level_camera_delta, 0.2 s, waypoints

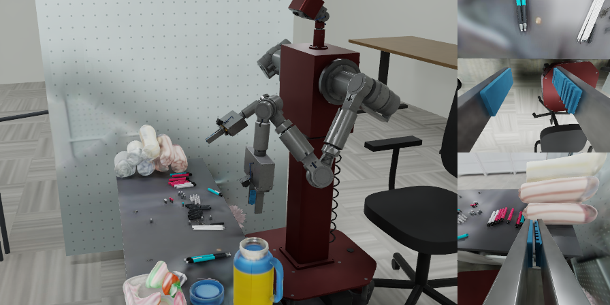R -83 726 2147, -81 52 -29, -31 4 95, 2. L 81 700 1456, -7 100 2, -26 -4 96, 52. Camera 855, 0 34 94, 100 0 0

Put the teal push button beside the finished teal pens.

R485511478506501487498 L464508547499509509499
